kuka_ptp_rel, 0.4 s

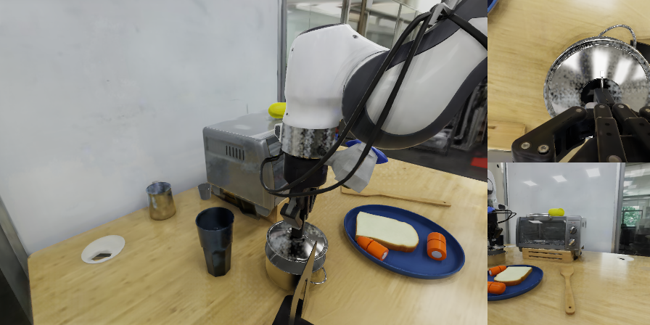R joints -1 9 23 -131 -5 140 14, 492 207 104, 1 1 -100, -20 98 1, 2. Camera 299 535 415, 66 -63 -41, -69 -72 -2

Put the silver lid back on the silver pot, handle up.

PTP_REL {A1 -0.18, A2 -0.02, A3 0.02, A4 -0.22, A5 0.33, A6 0.47, A7 -0.45}
GRIP(0.2)
